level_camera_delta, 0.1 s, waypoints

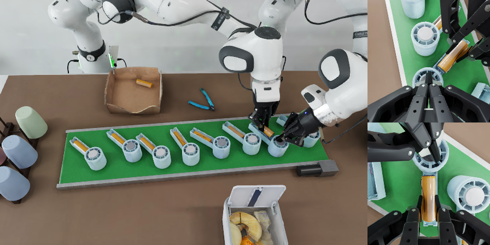R 296 795 575, 18 96 -21, -77 0 -64, 21. L 340 783 515, -44 90 7, 14 0 99, 0. Camera 880, 2 80 59, 100 -2 0

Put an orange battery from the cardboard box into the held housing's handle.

R495507502500500501483 L500508503500499500499
